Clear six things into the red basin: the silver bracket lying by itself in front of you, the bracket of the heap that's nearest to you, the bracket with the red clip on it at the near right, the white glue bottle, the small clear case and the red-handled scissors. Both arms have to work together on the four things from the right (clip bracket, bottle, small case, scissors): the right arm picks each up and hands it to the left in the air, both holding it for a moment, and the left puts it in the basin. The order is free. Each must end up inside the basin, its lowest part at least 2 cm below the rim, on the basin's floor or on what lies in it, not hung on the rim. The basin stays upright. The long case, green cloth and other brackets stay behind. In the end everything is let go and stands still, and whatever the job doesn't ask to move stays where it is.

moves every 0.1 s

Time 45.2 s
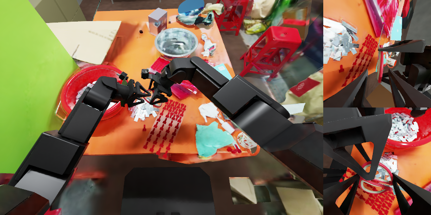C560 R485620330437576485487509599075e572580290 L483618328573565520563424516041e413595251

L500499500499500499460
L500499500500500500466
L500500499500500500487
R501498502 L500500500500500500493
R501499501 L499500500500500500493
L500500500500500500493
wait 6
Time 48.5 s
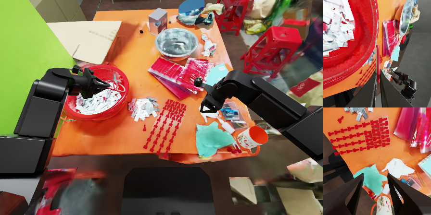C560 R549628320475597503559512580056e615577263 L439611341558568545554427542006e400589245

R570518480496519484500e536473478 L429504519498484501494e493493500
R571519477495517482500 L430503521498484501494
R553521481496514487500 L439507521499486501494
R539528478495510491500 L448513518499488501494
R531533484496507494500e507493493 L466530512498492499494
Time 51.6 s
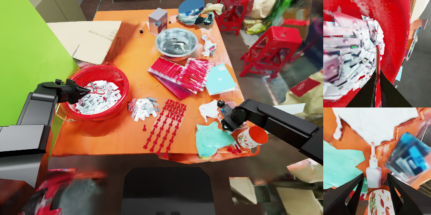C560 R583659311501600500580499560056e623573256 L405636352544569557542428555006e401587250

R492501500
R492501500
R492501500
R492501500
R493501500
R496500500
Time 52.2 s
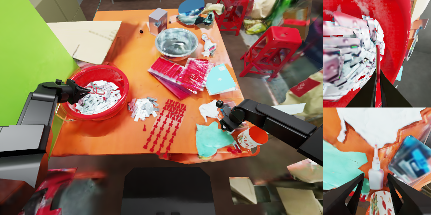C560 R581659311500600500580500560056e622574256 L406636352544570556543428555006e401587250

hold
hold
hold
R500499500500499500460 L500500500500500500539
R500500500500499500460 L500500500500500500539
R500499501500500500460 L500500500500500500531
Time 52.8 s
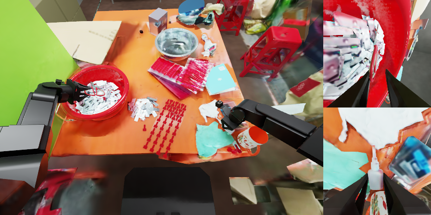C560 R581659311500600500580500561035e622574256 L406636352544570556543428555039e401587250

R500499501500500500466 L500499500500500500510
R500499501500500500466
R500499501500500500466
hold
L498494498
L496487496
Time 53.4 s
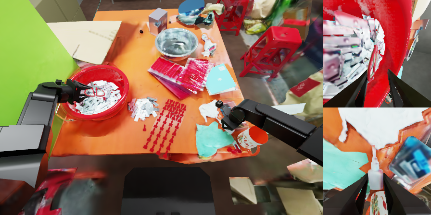C560 R581660311500600500580500561035e622574256 L406636352545570556542429556044e400587250

R499492501 L498474492
R498485501 L497463488
R493466504 L511469485502502501500
R489449508501501502490 L524477486502504501500
R478447516501505505490 L546485482502511499500
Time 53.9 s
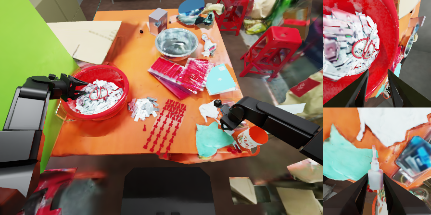C560 R576651308499600493581505559035e622573257 L410623347545570555545429554044e398587245

R470451527501509507490 L561489479502516498500
R450464530498512510490 L570493476501518497500
R429474530496515514490e468513534 L572493475501518497500
R422479530495516516490e461513538 L570491475502518498500e515512495
R435481530494515511490 L570491475502519498500e515511498
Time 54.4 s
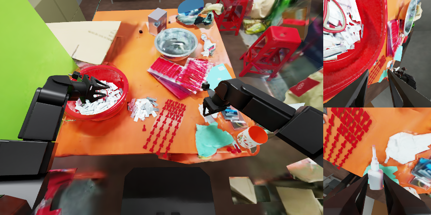C560 R552639318480597487590523537035e613577267 L438618339560568542556427539044e402591242

R438484528492517512490 L570491475501519497500
R433485527492517514490 L568492474501518498500
R434481530493518513490e457502531 L563493478501516498500
R437479532493519513490e458497532 L562493481501515497500
R441481532494516510490 L552499490501511498500
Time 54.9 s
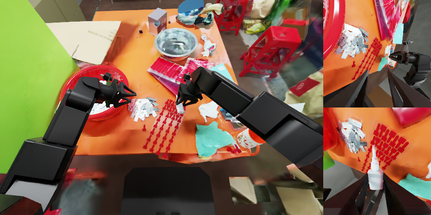C560 R516634329454587481588547500035e589583281 L471617327572566522562425521044e409595245

R436484526491517513490 L544501498502507498500e514503516
R443483521492515511490 L531504502501503499500e510501513
R455480521495512509490e467495515 L521507501
R467475516498508506490e480490515 L511505502
R474472510500504502490 L505503501
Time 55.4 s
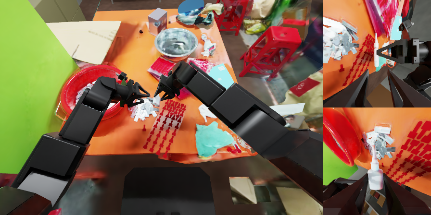C560 R492628335439577482579557476035e571584287 L483618327574565520562424516044e414596250

R475471503
R474471499503499502490
R480473500504499502490
R484476502503499502490
R492483504503499501490e500490508
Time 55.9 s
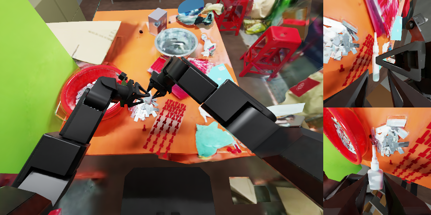C560 R483622333438576482578557474035e565583289 L483618328574565520562424517044e414596250

R496487505503499501490e502491507
R501490505503499500490
R503492505
R503492505
R503492505
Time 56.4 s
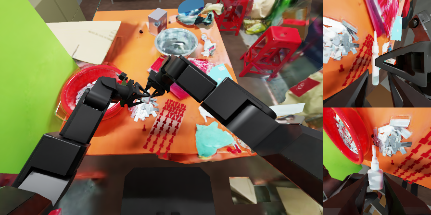C560 R482620334438576482578558476035e565582290 L483618328574565520562424517044e414597250

R502493504
R503495504
R504498503
R504500502
R504500502
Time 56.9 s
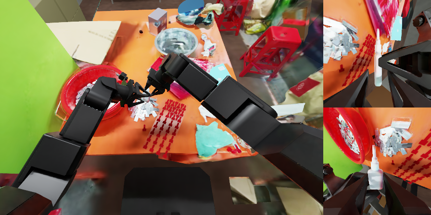C560 R482619334438576483578558477035e565581291 L483618328574565520562424517044e414597250

R502500501
hold
hold
hold
L500499500500500500460
L499499500500500500460
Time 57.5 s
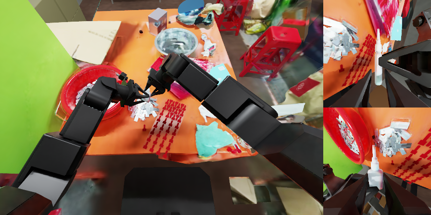C560 R482619334438576483578558477035e565581291 L483618328574565520562424517022e414597250

L500499500500500500471
L499500500500500500487
L499500500500500500487
L499500500500500500487
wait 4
R500499500500500500529
R500499500500500500529
R500499500500500500527
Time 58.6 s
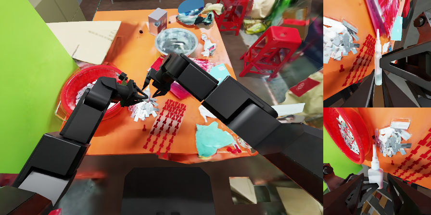C560 R482619334438576483578558477059e566581291 L483618328574565520562424517014e414597250

R500499500500500500507
hold
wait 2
R505494501
R510488503
R524481506502497499535 L495496501500498500490
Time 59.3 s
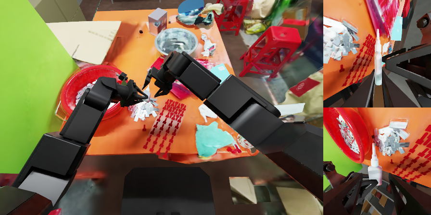C560 R485616335438576482578558477069e569579291 L483618328574565520562424518014e414596250

R534477507504494499535 L489494502499496500490
R547490505508487497522 L473489508500491501490
R552505498510479495500e549472506 L458483513501486502490
R560519493510475492500e551469503 L444486521501482502490
R569521496513473490500 L441492524500480501490
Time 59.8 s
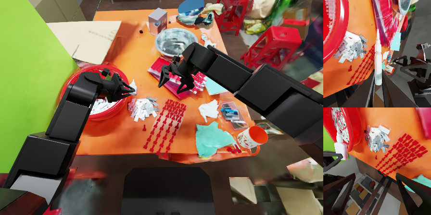C560 R509614335449583476582555514097e589568293 L466613335566566535559425530014e410595249

R570520497513473491500 L440503528498479502490
R569522494512472492500 L439510531498479502490
R568522494511472492500e536470495 L439513533497480502490
R570521497511474491500e532467496 L438510536498480501490
R575520499512474490500 L449518531499484501490
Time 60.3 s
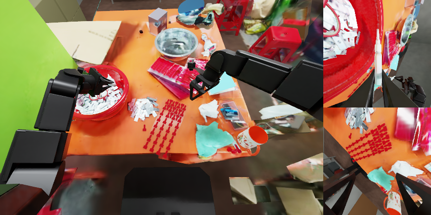C560 R541622332472593477564536568097e608556289 L440618350550568553547427550014e409593250

R573521499512475491500 L460530523498488501490
R572524495510475491500 L476544513497493500490
R571522496511474492500 L485548510498495500490
R571519498511475492500 L496539505497497499490
R571517497510476492500 L499527502497499498490
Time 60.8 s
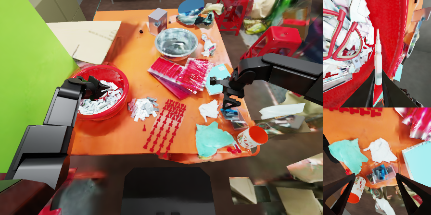C560 R575632331493600493522508597097e619548283 L430636355544570556544429555014e411594252

R556519497507482494500 L498510504
R542520496505489496500 L499502504e506502503
R527528496502493497500 L501498503e506502502
R520536492499496498500 L503496504
R515538489497499498500 L501497503
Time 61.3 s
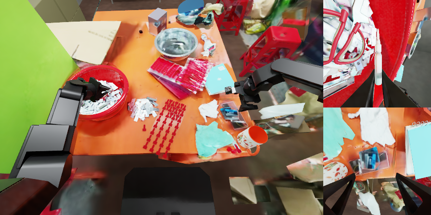C560 R594640333499600503505497600097e623547280 L429638356544571556544429555014e412594253

R505535487496500499500 L500497503
R495523493 L500498502
R491514494497499501500
R493511493
R494510494
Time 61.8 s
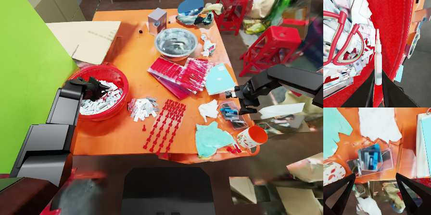C560 R595645332499600502505498600097e621549280 L429637356544570556543429555014e412594253

R494510494
R494510493
R494508493
R497505495
R498502499
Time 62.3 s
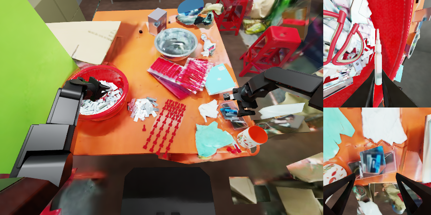C560 R594648331499600500504500600097e620550281 L429637356544570556543429555014e412594253

hold
hold
hold
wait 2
R500504497500499500500 L501505500
R499508494500498499500 L501511500
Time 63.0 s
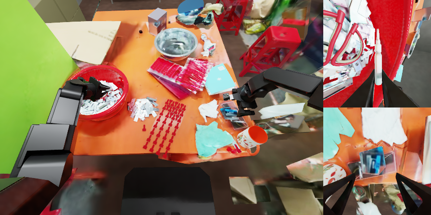C560 R594648330500600500503500600097e620551281 L429638356544570556544428554014e413594253

R498516493 L501518499
R496522495500498500500 L499521498
R496519498 L499518498
R500514498 L499514498
R503509500 L500507499
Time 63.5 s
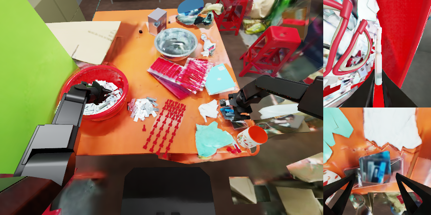C560 R592656329500600500501500600097e617555282 L429645356544570556543429555014e414595254

R503508500 L500503500
R501505500
R500503499
hold
hold
hold
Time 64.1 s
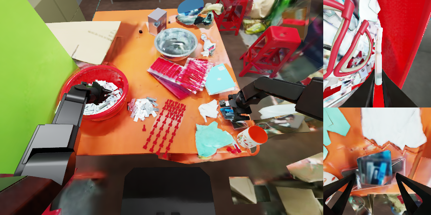C560 R593658329500600500501500600097e616555283 L429646356544570556543429555014e414595254

R500500500500500500460 L501500500500500500535
R500500500500500500460 L501500500500500500535
R500500500500500500460 L501500500500500500529
R500500500500500500460 L500500500500500500509
R500500500500500500460
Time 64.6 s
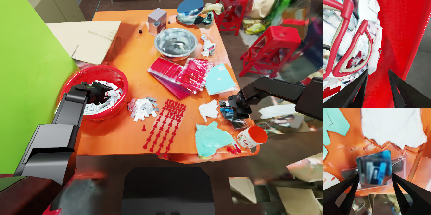C560 R593658329500600500502500600076e616556283 L429646356544570556543428555048e414595254

R500499500500500500460
hold
L498493497
L497487496
R499492501 L496471492
R498485501 L496459488
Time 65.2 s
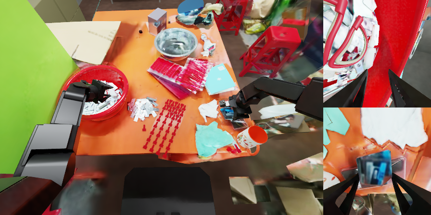C560 R593658328501600500502500600076e616555283 L431640355545570555542429557048e414595253

R493466505 L501453486503501502500
R490449510501500503490 L510451488503502502500
R479445519504499507490 L531458482504510501500
R466450523505498510490 L542467474504517501500
R445468514502496513490 L550481463502522501500
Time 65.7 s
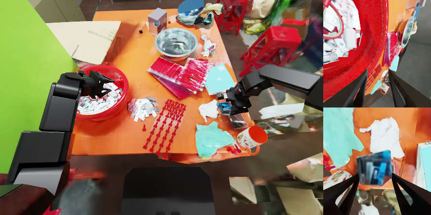C560 R581644329493600496500504600076e618551283 L443621347554568550548426548048e411595249

R434479510501495515490 L553488460502524500500
R422481512501494517490e479514513 L553489460502525500500e500503489
R419480511501494518490e475517514 L554488460502525500500e500502493
R422483508500495518490 L551490466503521499500
R428489502498494516490 L551494468502520499500
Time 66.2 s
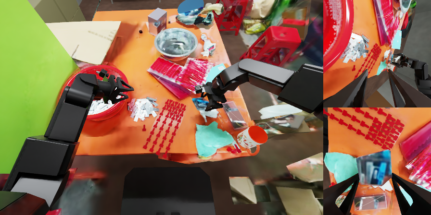C560 R547638331468594493489504599076e608556289 L467615332570566528561425524048e411596247

R428489504498495517490 L544502479500513499500
R429488507499497516490 L540507488500508499500
R432488507499497515490 L530508496500504500500e507501509
R432488505498496516490 L520508499e503498509
R439488506498497513490e462513510 L508504500
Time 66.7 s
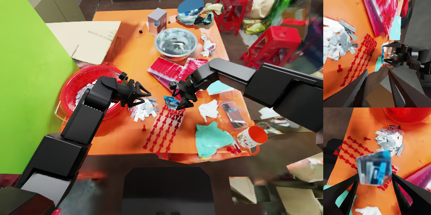C560 R511634331445582485478503598076e590562296 L484617328574564520561423517048e415597250

R447487506499498510490e466510508 L499503500
R458480504499501508490 L498503499
R467477500500501504490 L498502499
R474473500501501503490 L498502499
R474472497501499503490 L498502499
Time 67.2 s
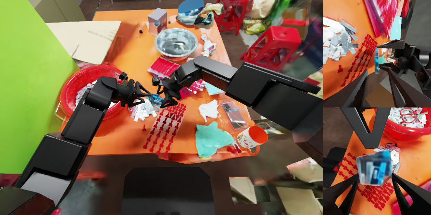C560 R496629331440578483479504598076e581565299 L484617328574564520562423517048e415597250

R477475497502499503490
R482477500502499503490 Le494496501
R490481502501499503490 Le494496501
R495486505502500503490 L498500499
R496488506502500503490 L498498501
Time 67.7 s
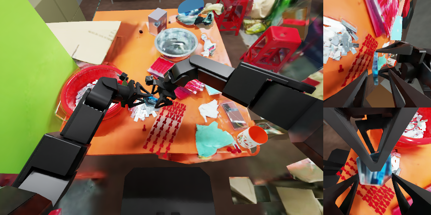C560 R490625328440578482477504597076e578566299 L484618328574565520562424517048e414597250

R497488505 L499498501
R498488506 L499498501
R498489506
R498490505
R499493504
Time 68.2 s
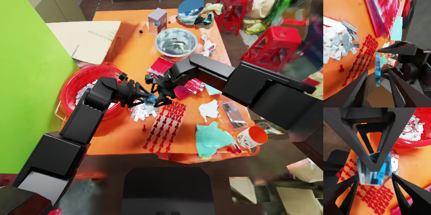C560 R489623329438577483478503597076e579566299 L483618328573565520563424517048e414596250

R500494504
R501496502
R501498501
hold
hold
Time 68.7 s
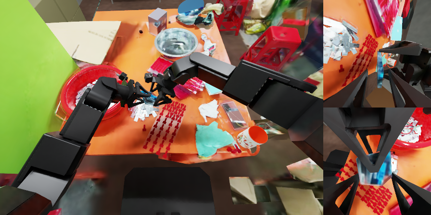C560 R488622329438576484477502597076e579565299 L483618328573565520563424517048e414596250

R502500501
R502500501
L502499500
L503497500
L503497500500501500460
L503499500501501500460
L502500499500501500466
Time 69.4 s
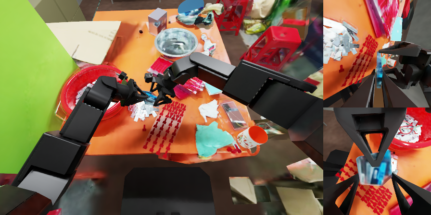C560 R488622329438576484477502597076e579565299 L483618328573565520563424517011e414596251

L502501498500501500487
L501501499500500500492
L502501498499500500492
L502501498499500500492
L502501499
hold
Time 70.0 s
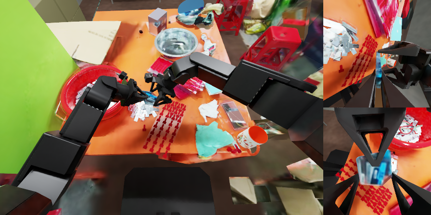C560 R488622329438576484477502597076e579565300 L483617328573565521563424517009e414596251

hold
hold
R500500500500500499521
R500500501500500499521
R500499500500500500519
hold
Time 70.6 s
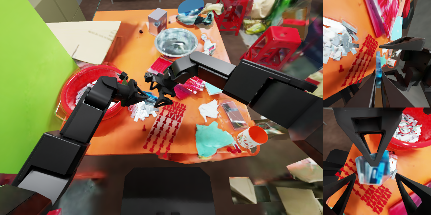C560 R489622330438577484477502597095e579565300 L483618328573565520563424517009e414596251

R499501498
R500501498
R500501498
R504496499
R509490501
R522483501500503500460 L494496501500498500492
R534477503501507500460 L488494503500496500492
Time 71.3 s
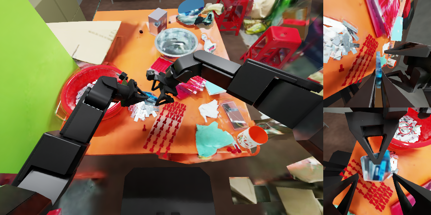C560 R490619329438576483478504597082e581564299 L483618328573565520563424518009e414596251

R542486493503514501460 L470488508500491501492
R541500479503520502472 L456483510501487501492
R544516455501524503488 L439485513501484502492
R546522446501526503500 L434491513500483502492
R548515446502527504500 L431497515499484502492
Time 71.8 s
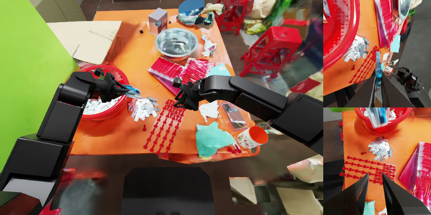C560 R515621321437575519526498596032e610573273 L460612334566566536558425532009e407593246

R547510452503528505500e544518416 L430502516499485502492
R546510453502528504500e535512417 L428508516498484502492
R546514451501529504500 L427509515497484502492
R547513452502529503500 L427509514497484501492
R548514453501529503500 L427507516498484501492e491492499
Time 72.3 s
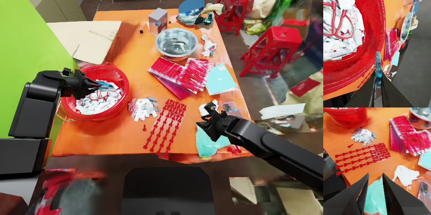C560 R540628303454569556574496567032e625578235 L428614342554568550550427547009e400589243

R547515454501529503500 L436511515498486502492e495495503
R548516456501529502500 L446514517499488501492
R549516456500529502500 L461523515499491501492
R550516456500530502500 L467531512499493500492
R542516465500525503500 L480529507498496500492
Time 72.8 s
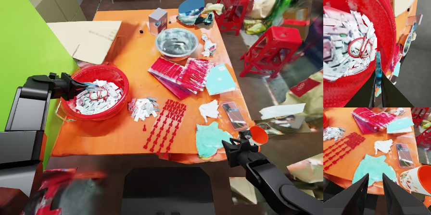C560 R566635284487565575598498520032e627575208 L409624348545570556545428553009e399588245

R532518473500519503500 L488522504498497499492
R533523489500512501500 L497509504
R539531495498508500500 L500503504
R541534502498504498500e500496494 L499498504
R541535504498502497500e500498498 L499497504
